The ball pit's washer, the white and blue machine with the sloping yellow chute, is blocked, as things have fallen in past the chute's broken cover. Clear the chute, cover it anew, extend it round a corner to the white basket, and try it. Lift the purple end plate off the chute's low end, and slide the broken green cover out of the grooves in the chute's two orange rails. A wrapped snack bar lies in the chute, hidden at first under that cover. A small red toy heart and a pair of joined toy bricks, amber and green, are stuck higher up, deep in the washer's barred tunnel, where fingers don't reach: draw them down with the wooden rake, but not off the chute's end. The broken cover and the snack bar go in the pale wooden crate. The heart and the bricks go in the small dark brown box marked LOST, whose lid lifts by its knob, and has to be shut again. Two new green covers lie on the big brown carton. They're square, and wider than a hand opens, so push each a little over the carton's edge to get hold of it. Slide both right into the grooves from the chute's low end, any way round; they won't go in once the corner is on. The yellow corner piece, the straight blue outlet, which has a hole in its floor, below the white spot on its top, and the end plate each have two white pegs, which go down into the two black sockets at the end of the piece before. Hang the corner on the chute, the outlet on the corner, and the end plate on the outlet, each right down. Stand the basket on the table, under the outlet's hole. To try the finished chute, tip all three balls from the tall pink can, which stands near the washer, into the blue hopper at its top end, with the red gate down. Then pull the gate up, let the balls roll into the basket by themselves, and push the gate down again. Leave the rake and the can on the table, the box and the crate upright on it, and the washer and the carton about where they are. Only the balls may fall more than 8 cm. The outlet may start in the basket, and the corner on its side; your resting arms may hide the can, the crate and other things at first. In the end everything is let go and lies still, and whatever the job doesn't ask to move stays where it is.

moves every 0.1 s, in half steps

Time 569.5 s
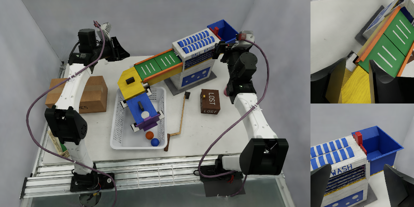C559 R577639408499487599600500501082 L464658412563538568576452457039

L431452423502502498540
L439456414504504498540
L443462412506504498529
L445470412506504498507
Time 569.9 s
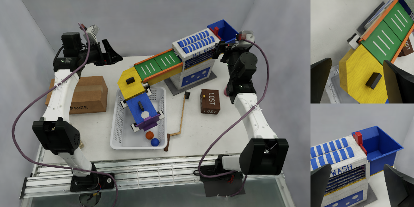C559 R577639408499487599600500501082 L455653402561538569577452458080

L449480413506504498500
L452486411504504496500
L458492411506504496500
L462496409506504496500
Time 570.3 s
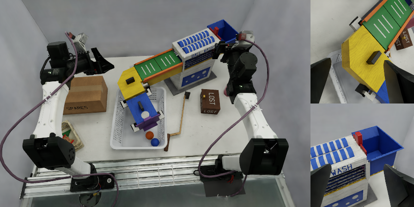C559 R577639408499487599600500501082 L446652387560537571578451460082

L466498410506504498500
L470502410508504499500
L474508410508504497500
L478516408506504496500
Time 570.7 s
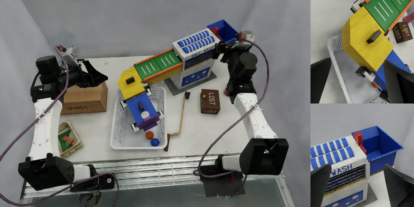C559 R577639408499487599600500501082 L441654373558536573578452461082

L484520411506504496500
L487524415508504497500
L489530415506504496500
L493538417506504496500
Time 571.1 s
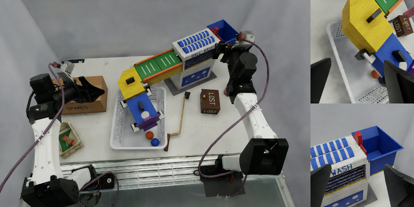C559 R577639408499487599600500501082 L438659360557534575579452462082

L497540422506504496500
L501546422506504494500
L505550426506504494500
L506554430506504494500
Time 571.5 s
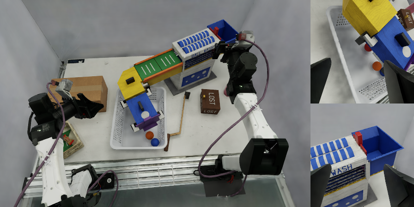C559 R577639408499487599600500501082 L437667347555532577580453463082

L510552439506504494500
L509536456504506494500
L508530466504506494500
L508528474504506494500
